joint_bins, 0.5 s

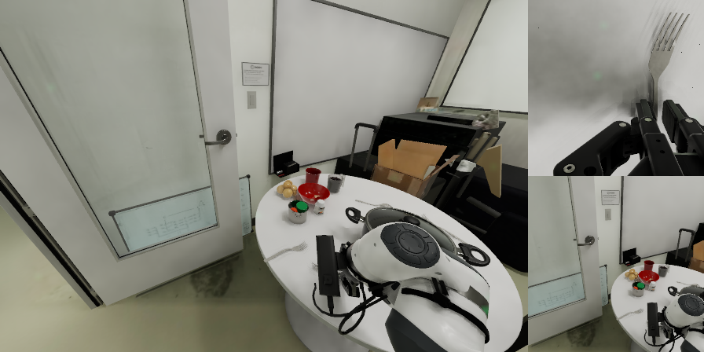R joints 80 88 -42 -96 56 158 149, 548 262 18, 32 -29 -90, 67 -61 43, 16. Camera 410 657 537, 72 -51 -47, -57 -82 1

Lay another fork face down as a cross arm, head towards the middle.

123 130 129 131 128 130 125 31
